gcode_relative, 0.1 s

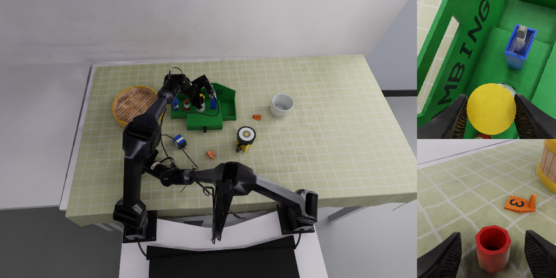R 262 338 24, 55 76 -35, 81 -59 -1, 55. L 498 53 110, 34 -37 -86, -91 -37 -21, 40. Camera -196 48 991, 48 -2 -88, -5 -100 0

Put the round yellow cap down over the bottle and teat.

T1 G91 G1 X0.0 Y0.0 Z0.0 A0.0 B0.0 C0.0 S55.2
T2 G91 G1 X-0.3 Y-0.2 Z-0.5 A-1.1 B1.2 C2.7 S0.0
